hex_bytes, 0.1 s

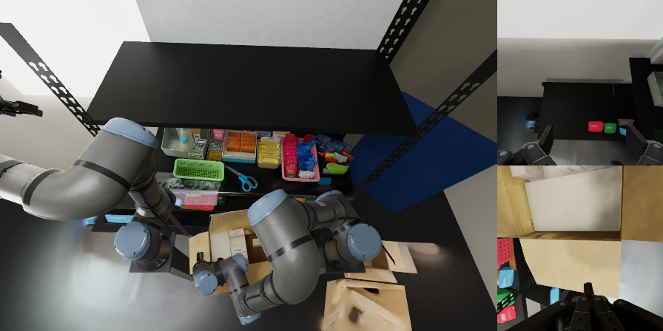R -210 1157 145, -27 91 32, 7 35 -94, 0. L -747 601 552, 0 88 48, 100 0 0, 88. Camera 1015, 2 86 51, 100 -2 0

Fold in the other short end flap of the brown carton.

800800800800800800FFF800800800800800800000
